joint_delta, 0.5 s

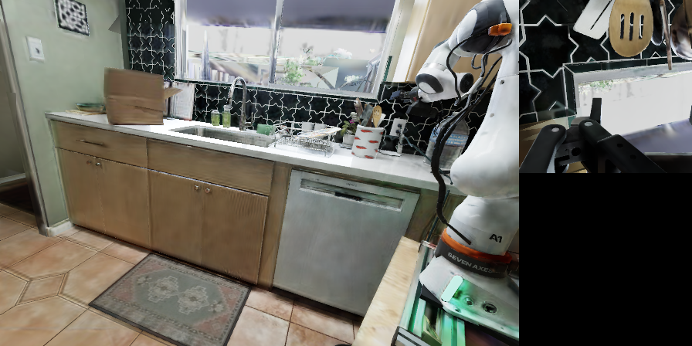R joints -28 5 -36 -106 115 156 -114, 671 373 332, 66 72 -20, -73 68 7, 76. Camera -715 111 284, 73 59 -33, 65 -75 10

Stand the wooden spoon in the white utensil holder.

done
